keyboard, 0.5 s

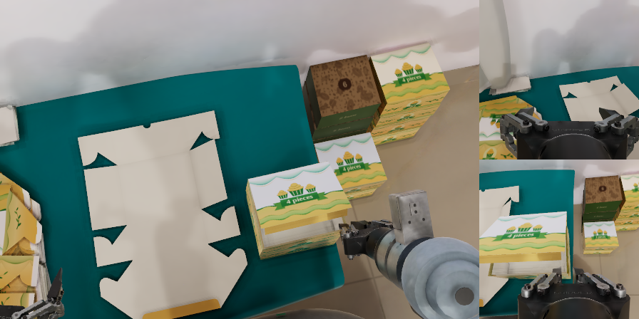R 172 903 196, -19 90 40, 97 11 21, 19. L -306 824 120, 4 57 82, 100 0 -5, 104. Camera 1401, 0 95 32, 100 0 0

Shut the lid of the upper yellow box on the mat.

R> d26 r37 w32 k12 q1 l8
